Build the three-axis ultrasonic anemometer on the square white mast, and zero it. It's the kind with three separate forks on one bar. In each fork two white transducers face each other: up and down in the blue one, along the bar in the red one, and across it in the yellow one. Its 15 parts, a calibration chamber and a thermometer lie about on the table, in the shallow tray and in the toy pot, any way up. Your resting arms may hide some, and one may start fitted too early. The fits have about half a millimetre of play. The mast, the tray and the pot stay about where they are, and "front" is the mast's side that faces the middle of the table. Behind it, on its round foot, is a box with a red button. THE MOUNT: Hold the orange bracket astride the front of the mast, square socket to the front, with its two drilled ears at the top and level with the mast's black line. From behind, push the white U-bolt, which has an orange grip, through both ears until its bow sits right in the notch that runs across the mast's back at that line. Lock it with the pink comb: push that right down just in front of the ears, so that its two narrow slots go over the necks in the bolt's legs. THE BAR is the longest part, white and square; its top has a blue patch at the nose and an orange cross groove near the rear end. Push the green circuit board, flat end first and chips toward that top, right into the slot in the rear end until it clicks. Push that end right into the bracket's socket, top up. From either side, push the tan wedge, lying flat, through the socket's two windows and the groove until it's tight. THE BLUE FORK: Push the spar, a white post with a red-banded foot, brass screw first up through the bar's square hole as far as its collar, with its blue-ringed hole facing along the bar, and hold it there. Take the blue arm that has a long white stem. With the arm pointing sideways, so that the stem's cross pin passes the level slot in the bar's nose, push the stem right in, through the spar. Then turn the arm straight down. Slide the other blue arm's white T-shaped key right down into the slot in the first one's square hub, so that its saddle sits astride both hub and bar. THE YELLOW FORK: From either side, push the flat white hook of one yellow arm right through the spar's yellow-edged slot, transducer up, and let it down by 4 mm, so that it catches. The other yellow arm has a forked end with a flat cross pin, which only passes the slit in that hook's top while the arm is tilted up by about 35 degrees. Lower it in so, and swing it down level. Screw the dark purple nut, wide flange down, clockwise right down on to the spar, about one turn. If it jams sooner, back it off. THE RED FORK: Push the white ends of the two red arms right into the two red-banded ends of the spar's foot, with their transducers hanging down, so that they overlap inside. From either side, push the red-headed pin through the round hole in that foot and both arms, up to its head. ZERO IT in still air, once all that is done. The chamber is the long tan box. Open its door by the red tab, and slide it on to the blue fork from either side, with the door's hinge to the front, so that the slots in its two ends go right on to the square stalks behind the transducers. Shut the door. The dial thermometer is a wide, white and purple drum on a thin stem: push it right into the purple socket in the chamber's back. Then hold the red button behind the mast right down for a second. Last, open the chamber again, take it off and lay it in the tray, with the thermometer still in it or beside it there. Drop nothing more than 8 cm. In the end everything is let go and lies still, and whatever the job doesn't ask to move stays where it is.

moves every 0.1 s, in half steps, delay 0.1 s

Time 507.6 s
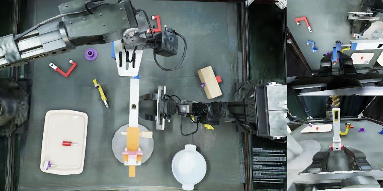C585 R499665254402519506507502600039 L495631290499600499497499400012

R500486500
R500486498
R500486500
R500486500
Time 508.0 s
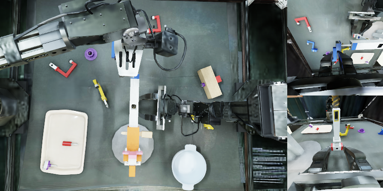C585 R499664255402519506507502600039 L495631290499600499497499400012

R498486498
R498486500
R500486498
R500484500
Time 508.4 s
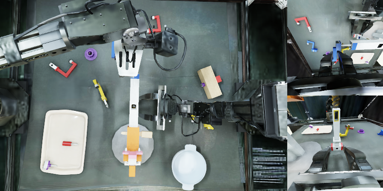C585 R499663255402519506507502600039 L495631290499600499497499400012

R498484498
R496482498
R498480498
R498478498
